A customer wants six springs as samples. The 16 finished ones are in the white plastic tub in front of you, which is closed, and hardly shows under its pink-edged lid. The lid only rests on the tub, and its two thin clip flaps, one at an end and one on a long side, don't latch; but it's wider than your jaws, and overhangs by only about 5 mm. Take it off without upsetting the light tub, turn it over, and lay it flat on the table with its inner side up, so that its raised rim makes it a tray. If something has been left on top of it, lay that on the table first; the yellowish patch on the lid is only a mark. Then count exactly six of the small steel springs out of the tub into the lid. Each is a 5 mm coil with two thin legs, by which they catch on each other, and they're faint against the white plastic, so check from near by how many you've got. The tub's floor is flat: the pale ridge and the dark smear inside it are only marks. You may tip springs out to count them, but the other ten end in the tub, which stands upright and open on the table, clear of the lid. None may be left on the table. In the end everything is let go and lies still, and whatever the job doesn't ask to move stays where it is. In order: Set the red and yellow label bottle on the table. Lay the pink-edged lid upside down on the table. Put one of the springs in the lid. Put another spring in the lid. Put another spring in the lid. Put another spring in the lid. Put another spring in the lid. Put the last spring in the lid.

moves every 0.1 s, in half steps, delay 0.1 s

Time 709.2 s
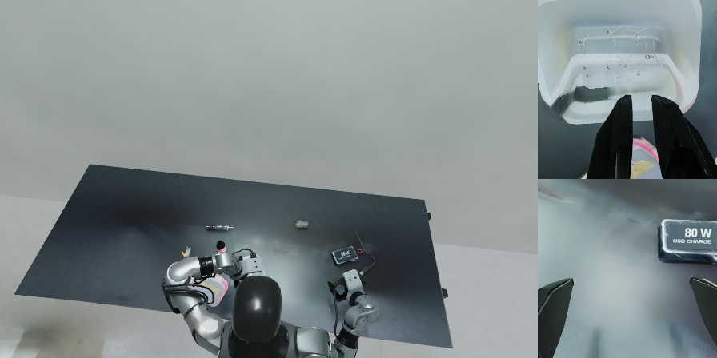C556 R568781331471562573594504535082e556767263 L485790333524597506523500403014e438729317

L543494512500490502500
L535494511500492500500
L523492508
L514500505
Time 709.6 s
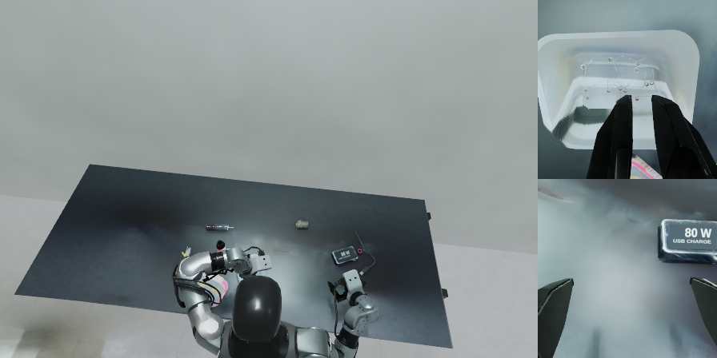C556 R568781331471562573594504535082e556767263 L490791335522597507528500404014e444731321

L510504503
L510510501
L508512503
L508512503
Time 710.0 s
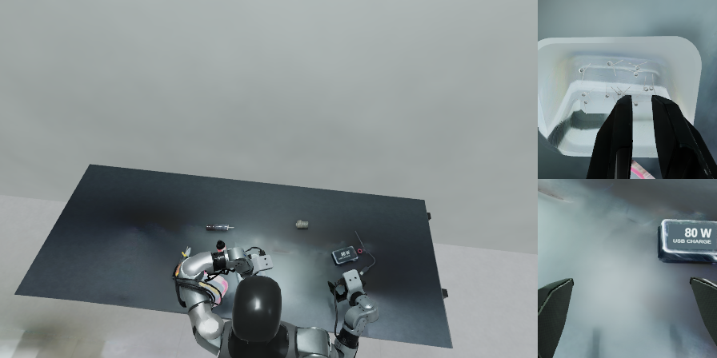C556 R568781331471562573594504535082e556767263 L491792335522597506528500404014e445732321

L508512503
L506506503
L506500503
L506496501
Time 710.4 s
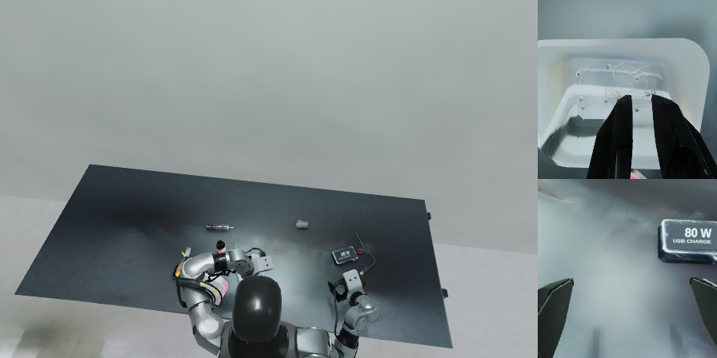C556 R568781331471562573594504535082e556767263 L491795335522597507529500404014e445734321

L506496501
L506496501
L506496501
L504496502
L504496502
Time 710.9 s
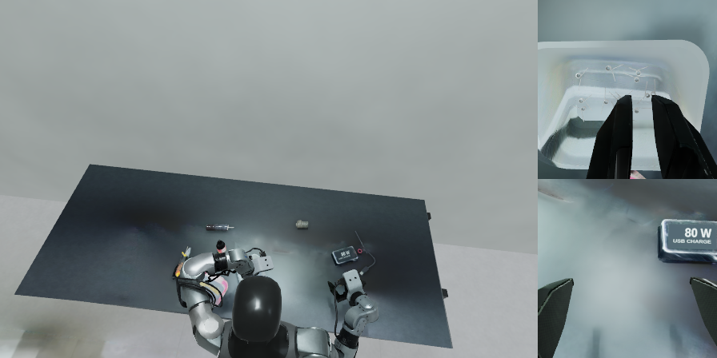C556 R568781331471562573594504535082e556767263 L492795335522597507528500404014e445734321

L504496502
L502496502
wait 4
L500520502
L500542504
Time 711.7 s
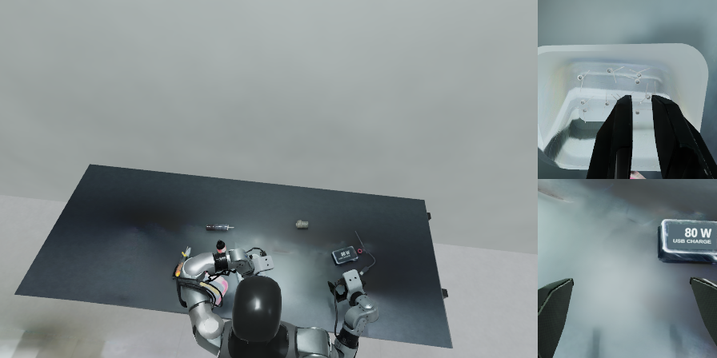C556 R568781331471562573594504535082e556767263 L492795335523597507528500404014e446734321

L500552502
L498548502
L498538500
L498532500
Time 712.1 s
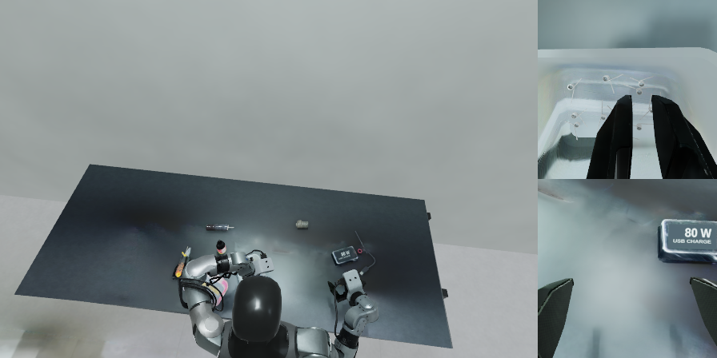C556 R568781331471562573594504535082e556767263 L493802336523597507528500404014e447738321

L498522498
L498516498
L498510496
L498508496
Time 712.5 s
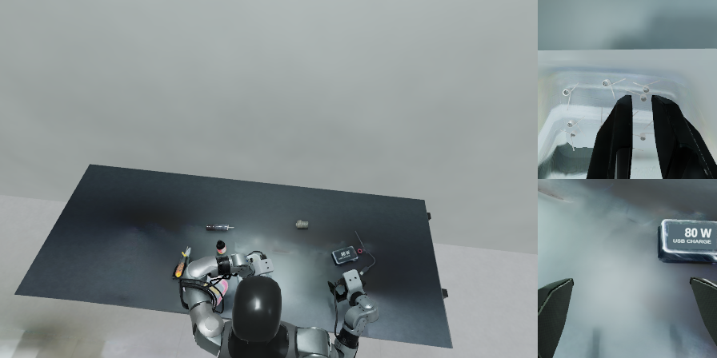C556 R568781331471562573594504535082e556767263 L492805336523597508529501404014e447739321

L499506494498500502492
L499506494498500502492
L497506494
L497506494
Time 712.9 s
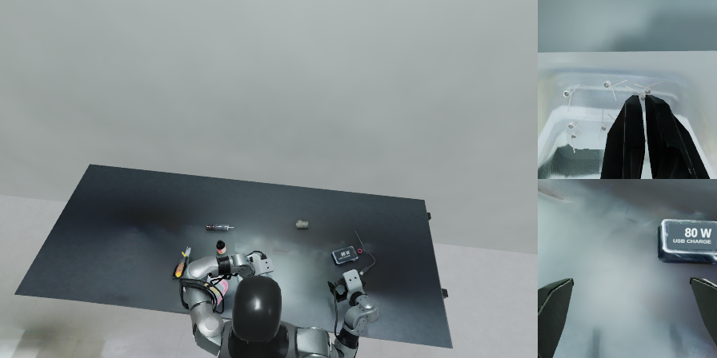C556 R568781331471562573594504535082e556767263 L493805336523597508529501404004e447739321

L497504494
L497504494
L497480494
L498454496
L500420496
L508398503
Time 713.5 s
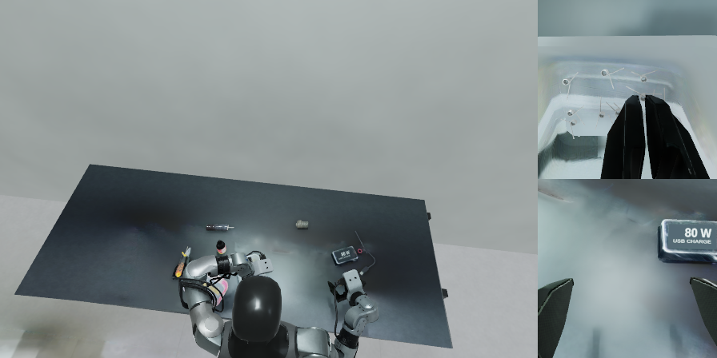C556 R568781331471562573594504535082e556767263 L491801335521598507529500404004e447737321

L506428499
L506464497
L506488499
L505490506
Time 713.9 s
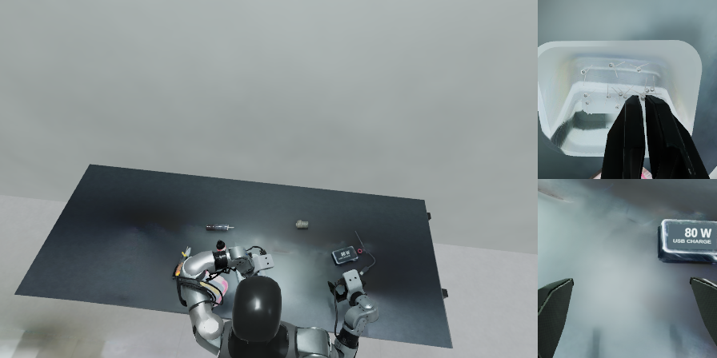C556 R568781331471562573594504535082e556767263 L492791335521598506529500404004e446732322

L505490506
L505490506
L505492506
L504494504
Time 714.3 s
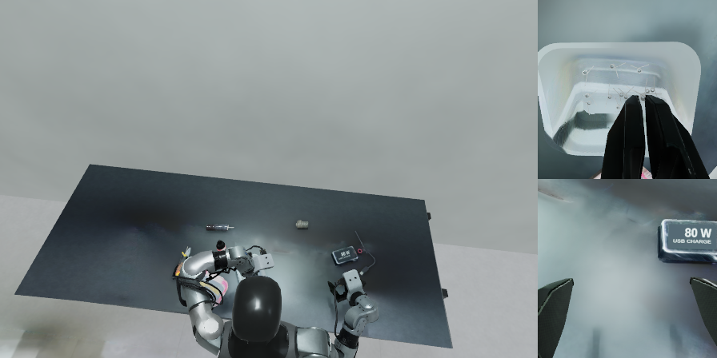C556 R568781331471562573594504535082e556767263 L492791336521597507529500404004e446731322

L502496502
hold
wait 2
L472502497500500498500
L441504491
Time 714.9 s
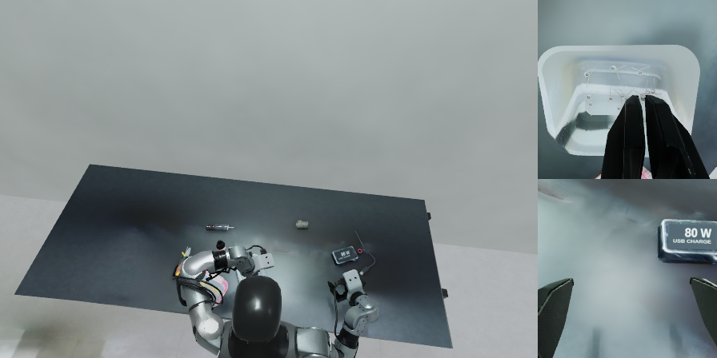C556 R568781331471562573594504535082e556767263 L491790335522597506529500404004e443731320

L433506490504502496500
L435506488504504496500
L434506486504506496500
L437508488502504496500
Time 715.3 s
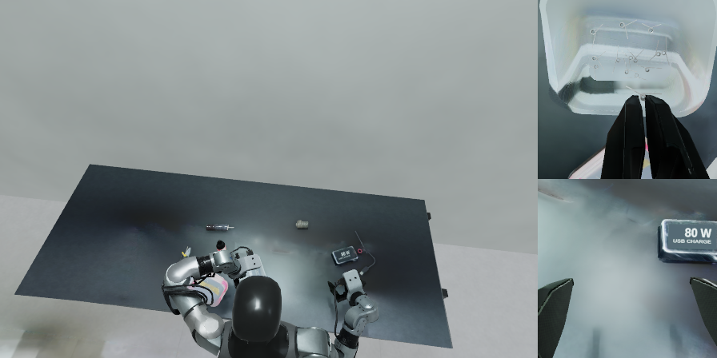C556 R568781331471562573594504535082e556767263 L477790334525597508531500405004e433729313

L432510486
L428510487502504496500
L432510486
L438518484502508496500
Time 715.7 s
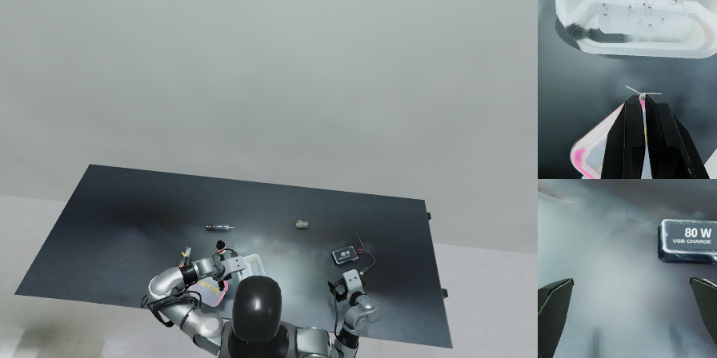C556 R568781331471562573594504535082e556767263 L465791332527596509532500405004e424727303

L434524484500508496500
L447522489
L455532492
L457546490
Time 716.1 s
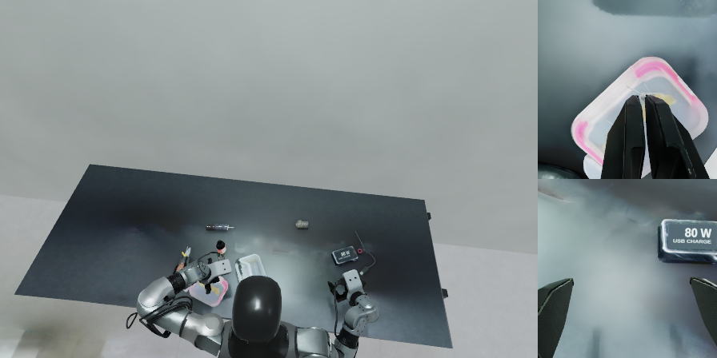C556 R568781331471562573594504535082e556767263 L457793331530595509529500404004e420725296

L449562489
L453568492
L467548493
L482524496
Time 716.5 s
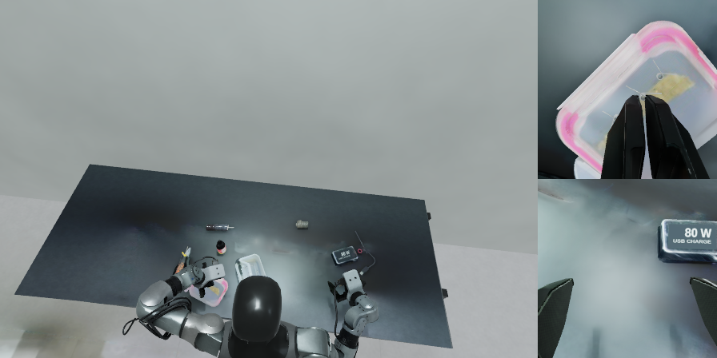C556 R568781331471562573594504535082e556767263 L450803330530595508529499404004e420728295

L489508495500500502511
L491508493498500502511
L491508493498500502507
L489508491
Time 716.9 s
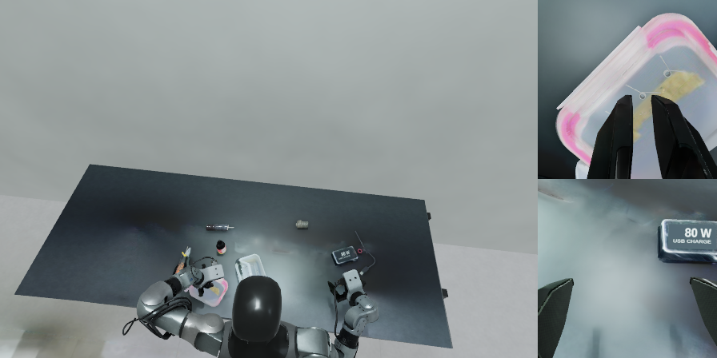C556 R568781331471562573594504535082e556767263 L449804330530595509529500404014e420728295

L493506493
L495504494
L512468499
L528430503
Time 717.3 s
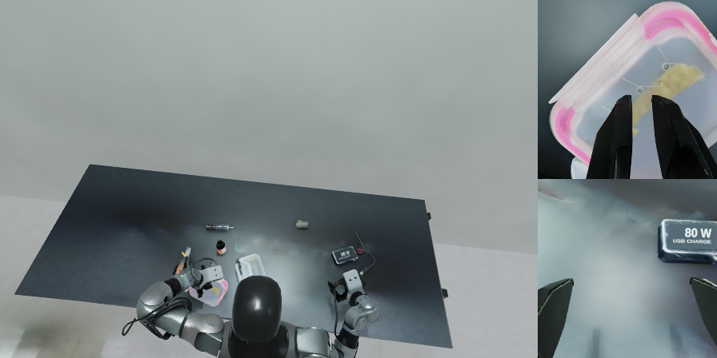C556 R568781331471562573594504535082e556767263 L448803330529595509529501404014e420727295

L555420507500500500500
L574436501496500500500
L582464500494500503500
L585480502494498505500
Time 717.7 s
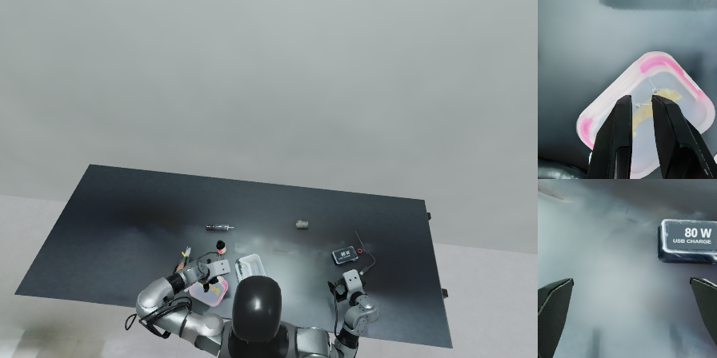C556 R568781331471562573594504535082e556767263 L460791332528595510528502404014e422725298

L570490501494498505500
L569490504
L569488510
L569488510498498502500
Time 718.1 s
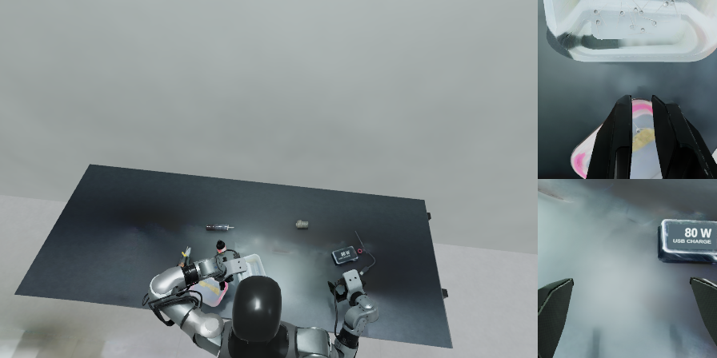C556 R568781331471562573594504535082e556767263 L473791332526596508527500404014e428728309

L569488510
L569488512498496504500
L567488512
L559492511
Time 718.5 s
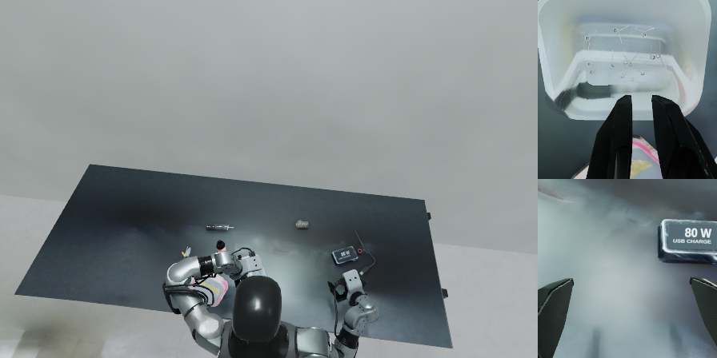C556 R568781331471562573594504535082e556767263 L485790334524597507527500404014e438731317

L545496510500496502500
L543496508
L535496505
L520502504
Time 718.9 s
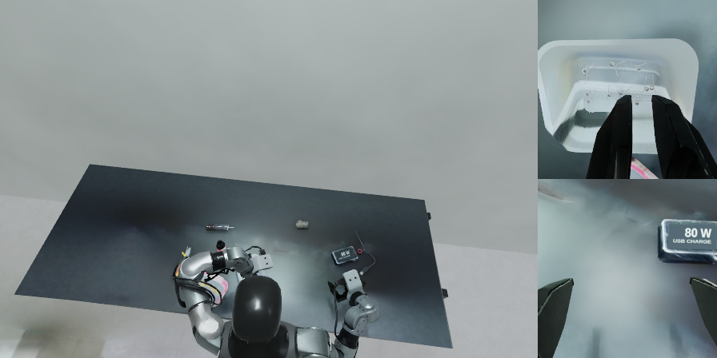C556 R568781331471562573594504535082e556767263 L492790335522597507528501404014e445732321

L510508503
L508510501
L508512501
L508512501
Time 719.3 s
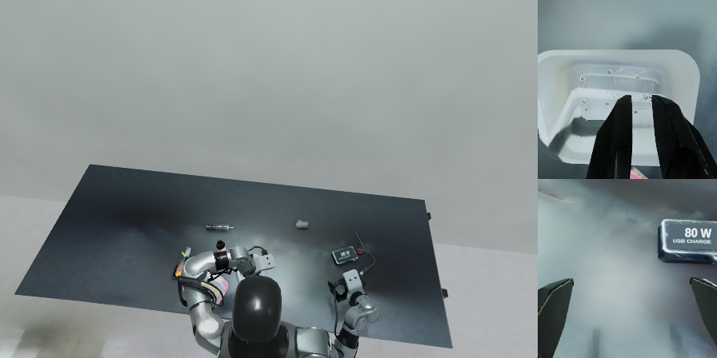C556 R568781331471562573594504535082e556767263 L493793335522597507529500404014e447733322

L508512503
L508506503
L506500501
L506496501
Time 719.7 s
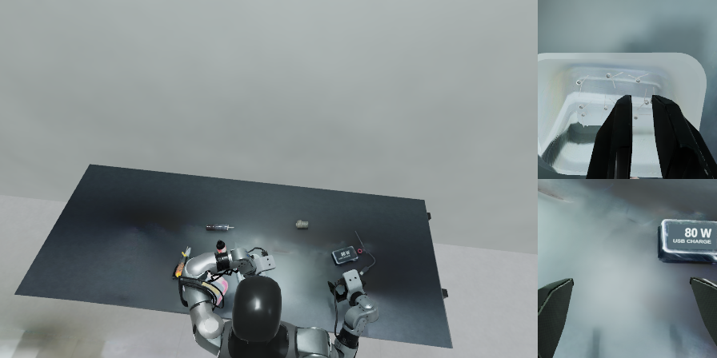C556 R568781331471562573594504535082e556767263 L493795335522597507529500404014e447735322

L506496499
L506496499
L506494499
L504496502
L504496502
L504496502
L502496502
hold
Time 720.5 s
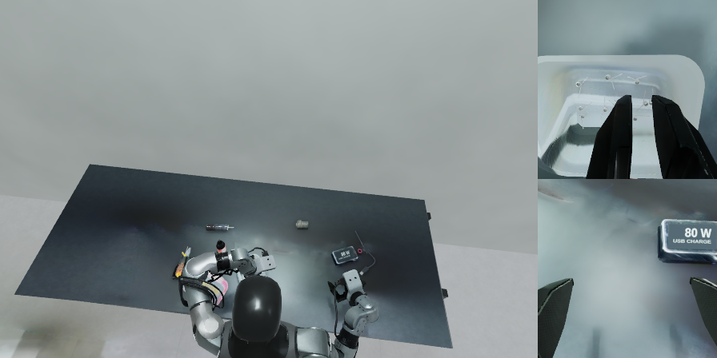C556 R568781331471562573594504535082e556767263 L494795335523597507529500404014e447735322

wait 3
L500520500
L500542500
L498552502
L496548502
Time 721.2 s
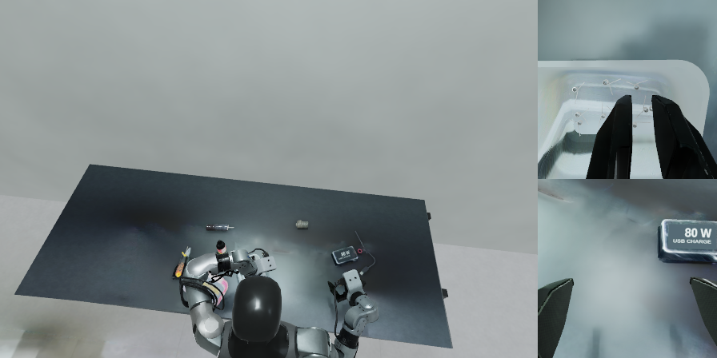C556 R568781331471562573594504535082e556767263 L494799335523597507529500404014e448737321

L498538502
L498532498
L498522498
L498516498
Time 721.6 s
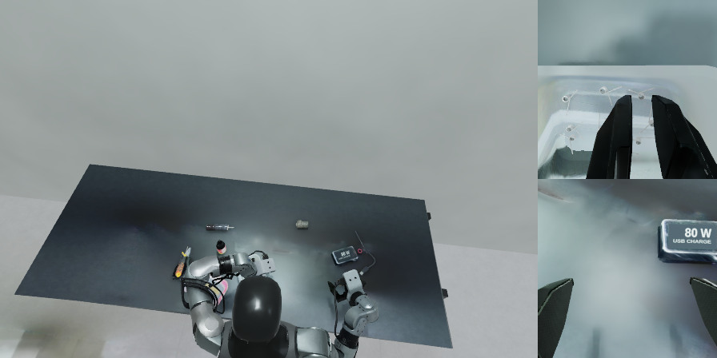C556 R568781331471562573594504535082e556767263 L494804336523597508529501404014e448740321

L500510496
L499508494
L497508494498502502492
L497506494498502502492
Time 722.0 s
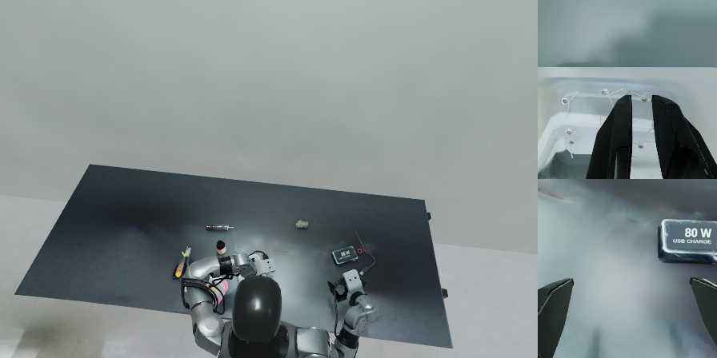C556 R568781331471562573594504535082e556767263 L494805336523597508529501404012e448740321

L498506496
L498506496
L498504496
L500504496
